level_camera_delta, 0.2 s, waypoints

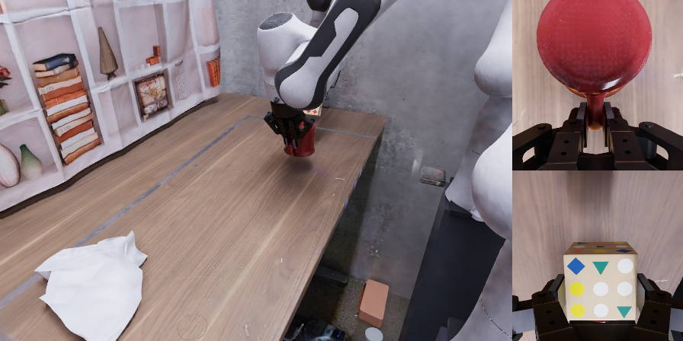R 169 342 1056, -15 91 -37, 94 2 -34, 53. L 93 404 868, 17 94 31, 89 -1 -45, 12. Camera 516, 0 49 87, 100 0 0

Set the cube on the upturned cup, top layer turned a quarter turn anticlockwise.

R504474504488510503460 L514526552500497502488
